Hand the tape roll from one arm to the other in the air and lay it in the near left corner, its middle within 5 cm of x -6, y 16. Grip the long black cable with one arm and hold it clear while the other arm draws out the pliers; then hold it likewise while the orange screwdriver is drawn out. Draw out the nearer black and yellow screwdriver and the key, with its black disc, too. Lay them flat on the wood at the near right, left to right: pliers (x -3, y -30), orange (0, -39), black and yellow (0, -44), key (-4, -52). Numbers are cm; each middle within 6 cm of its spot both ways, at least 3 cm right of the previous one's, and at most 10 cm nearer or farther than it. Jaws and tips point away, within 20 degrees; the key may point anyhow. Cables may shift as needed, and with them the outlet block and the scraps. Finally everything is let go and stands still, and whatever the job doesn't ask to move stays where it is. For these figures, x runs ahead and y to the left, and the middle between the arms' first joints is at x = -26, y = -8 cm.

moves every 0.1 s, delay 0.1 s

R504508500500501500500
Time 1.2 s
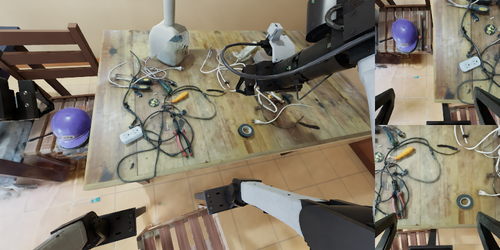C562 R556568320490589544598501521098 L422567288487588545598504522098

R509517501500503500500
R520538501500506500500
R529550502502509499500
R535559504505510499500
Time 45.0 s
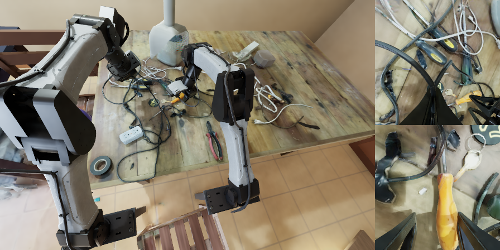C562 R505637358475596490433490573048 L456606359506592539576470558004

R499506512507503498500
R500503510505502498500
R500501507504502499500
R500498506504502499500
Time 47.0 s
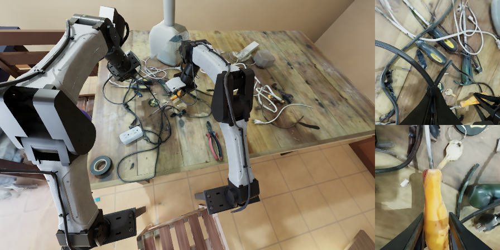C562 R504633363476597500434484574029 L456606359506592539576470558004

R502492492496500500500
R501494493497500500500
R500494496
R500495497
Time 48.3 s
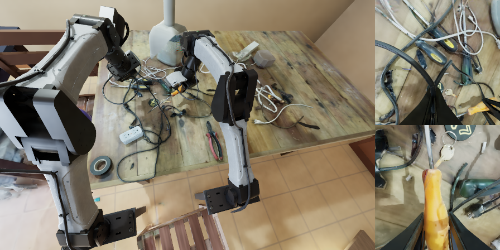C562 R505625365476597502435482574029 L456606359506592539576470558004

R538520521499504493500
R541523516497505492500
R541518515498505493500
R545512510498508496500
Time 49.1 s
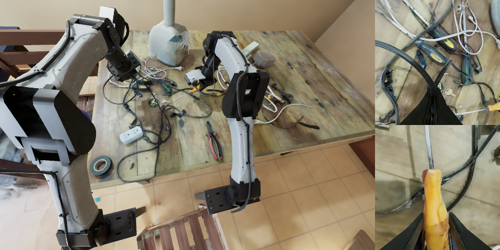C562 R529629370482598500449490585029 L456606359506592539576470558004

R537482496504517504500
R535488490503520505500
R532494485502523505500
R525499479502525504500
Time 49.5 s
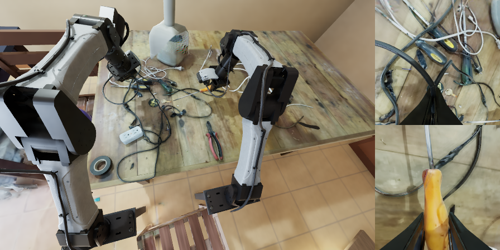C562 R542624366479598504466489593029 L456606359506592539576470558004

R518499479504527502500
R513500480505528501500
R512500482506529501500
R514502483506530500500
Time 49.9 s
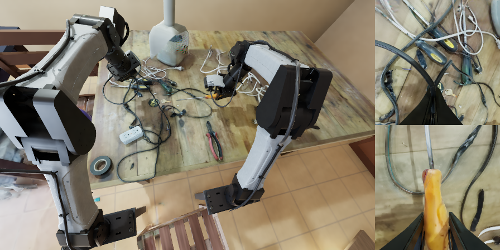C562 R548623354479597507491491599029 L456606359506592539576470558004

R515503482505531499500
R518503481504531498500
R519503481504532498500
R520504480504532498500
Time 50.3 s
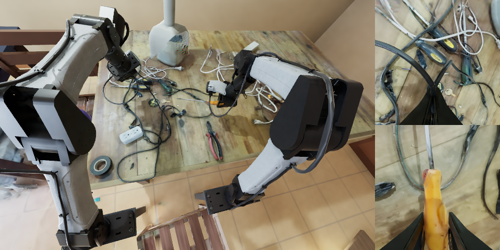C562 R550624344482597513518490598029 L456606359506592539576470558004

R520504478504532498500
R520505478504531498500
R519504478504531497500
R520504478503532497500
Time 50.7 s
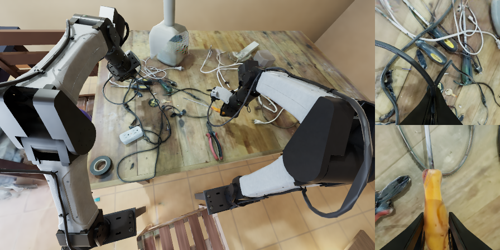C562 R554624333487598518545490589029 L456606359506592539576470558004

R520505477503532498500
R520505476503532498500
R520506475503532498500
R520505476502532497500
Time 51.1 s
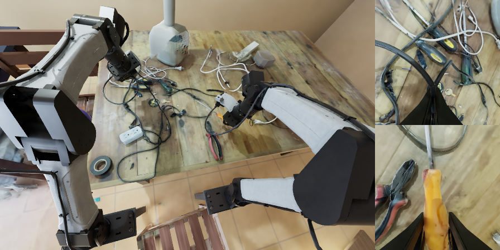C562 R558625323493598521569489572029 L456606359506592539576470558004

R520506476502532497500
R521506474502532497500
R521507471501532498500
R521507470501531498500
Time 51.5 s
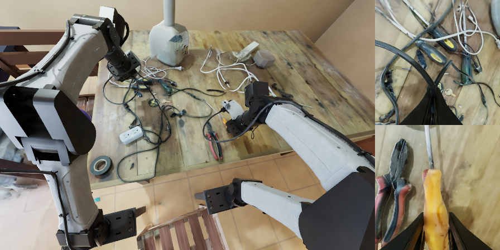C562 R562625313500597523586488549029 L456606359506592539576470558004

R520508470500531497500
R517516475499526497500
R515522481499521497500
R513520490499515497500
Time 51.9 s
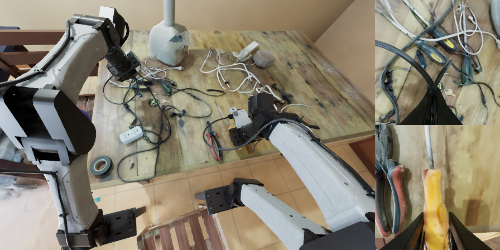C562 R566627303506597522596489525029 L456606359506592539576470558004

R511519499501510497500
R509515507504506497500
R509516509504504496500
R508516508503503496500
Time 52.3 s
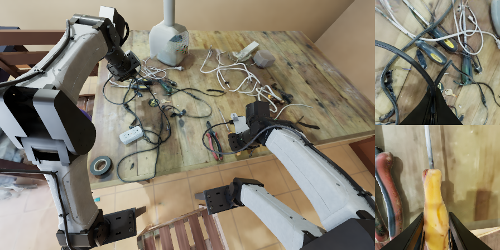C562 R567632300507598519598490517029 L456606359506592539576470558004

R508514508503502496500
R508514507502502496500
R508514507502502497500
R508514507502502497500
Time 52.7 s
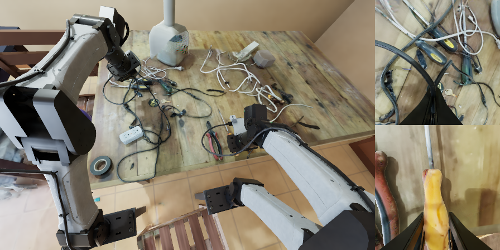C562 R567635300507598520598489516029 L456606359506592539576470558004

R507512506502501497500
R507509506502501497515
R507507506502501497515
R507506505501501497511
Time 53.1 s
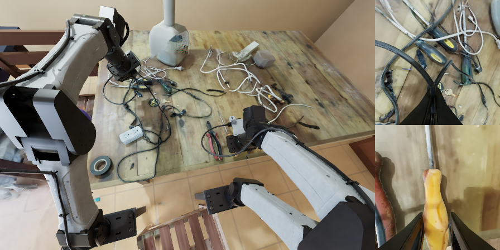C562 R567637301507598520598489516038 L456606359506592539576470558004

R506507503500501497500
R506507502500501497500
R506506501500501497500
R505503501
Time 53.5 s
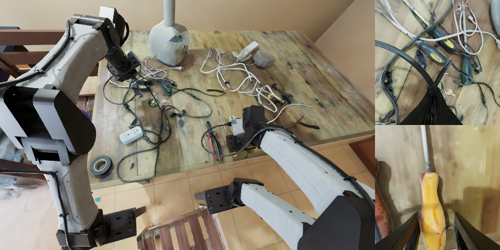C562 R568638301508597521598488515043 L456606359506592539576470558004

R503501501
hold
hold
hold
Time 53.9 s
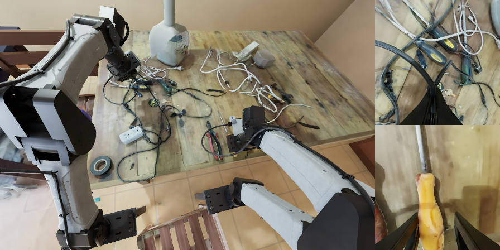C562 R569639302510597521598487514043 L456606359506592539576470558004

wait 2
R500492499 L504502493499505501500
R500484499 L509504487498509503500
R499463499 L520509469496520507500
R499441503 L531509454496531510500
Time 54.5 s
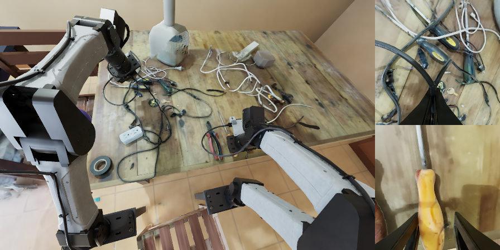C562 R569638301511598519598486515043 L456608357506593537578472556004

R496436510503497501500 L541508443496540512500
R492444510501495502500 L545505441497545513500
R484468515500489504500 L544507442497547514500
R477483523501484505500 L542512440496547514500
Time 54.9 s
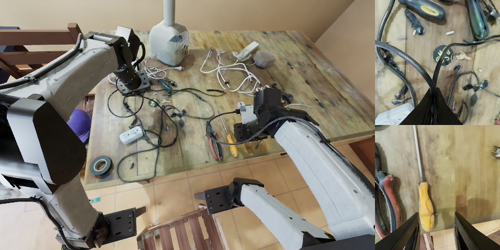C562 R569619307511596526598485515043 L469612339509596527595484526004

R473492533503481506500 L538518442496545514500
R471491542506480507500 L534521444496542514500
R470486551511479508500 L522528460497532511500
R469483554513479509500 L513535474499523509500
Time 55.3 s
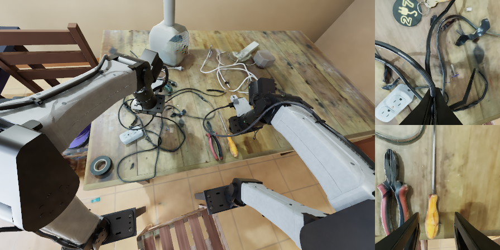C562 R563619315504597526595489530043 L483617320508598518598495482004

R468483554513478509500 L503539489500513506500
R468483555513478509500 L498540496501507504500
R467483555513477509500 L497531502502504502500
R466483554513477509500 L498526503501503502500
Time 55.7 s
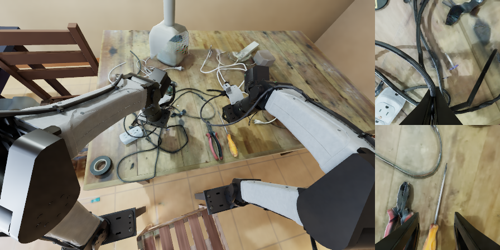C562 R556618329492594533589492545043 L485626315506599516595499469004

R465483553513477509500 L498520502500502502536
R464482552513477509500 L498517500499502502536
R459484547513477509500 L496506496498501503521
R453486543512478508500 L495497494497501503500
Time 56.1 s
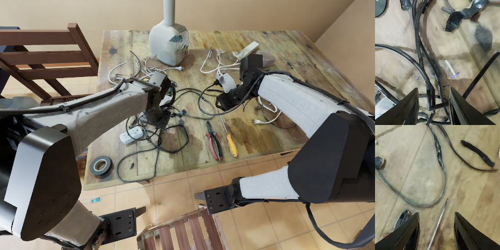C562 R549616344480590538579492560043 L486628317508598519595499468039

R442489535511478507500 L492475492497500503500
R434491530509480506500 L490452492498500503500
R428493525509481505500 L474441487502495502511
R427494523508482505500 L458441478504491502511
